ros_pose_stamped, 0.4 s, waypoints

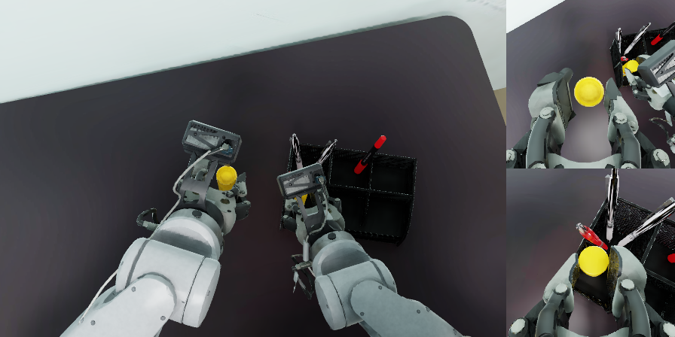R 481 -78 112, 81 10 -58, 12 -99 0, 31. L 483 43 286, 63 -36 -69, -50 -86 0, 32. Camera 234 58 1164, 28 -6 -96, -21 -98 0
right_pose: {position: {x: 0.4807, y: -0.0784, z: 0.1116}, orientation: {x: -0.887, y: -0.056, z: -0.457, w: 0.027}}
right_gripper: {position: 0.0310}
left_pose: {position: {x: 0.4833, y: 0.0427, z: 0.2856}, orientation: {x: 0.887, y: -0.239, z: 0.381, w: 0.102}}
left_gripper: {position: 0.0321}

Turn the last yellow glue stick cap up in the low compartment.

right_pose: {position: {x: 0.4809, y: -0.0780, z: 0.1115}, orientation: {x: -0.887, y: -0.056, z: -0.457, w: 0.028}}
right_gripper: {position: 0.0460}
left_pose: {position: {x: 0.4833, y: 0.0427, z: 0.2855}, orientation: {x: 0.887, y: -0.240, z: 0.381, w: 0.103}}
left_gripper: {position: 0.0000}
